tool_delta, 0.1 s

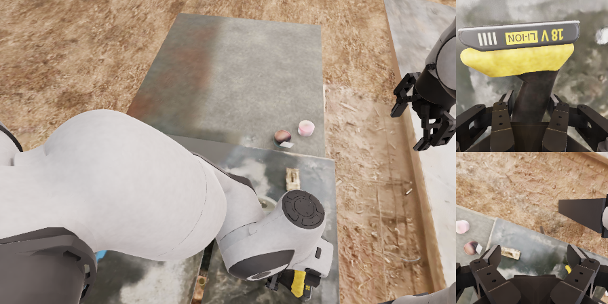R 372 463 405, 1 100 2, 18 2 -98, 85. L 116 745 204, 0 100 0, -38 0 -92, 42. Camera 782, 0 80 60, 100 0 0

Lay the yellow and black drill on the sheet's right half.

L500500500500500500460
